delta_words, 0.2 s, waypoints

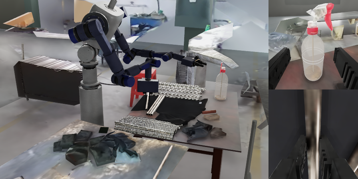R 97 827 2054, 0 100 1, 100 0 -10, 13. L 517 613 2217, 80 13 -59, -59 1 -81, 49. Base. Camera 850, 0 34 94, 100 0 0

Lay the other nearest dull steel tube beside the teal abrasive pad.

R up 24 near 3 tipaway 0 close 13 L right 0 open 1 B500500500
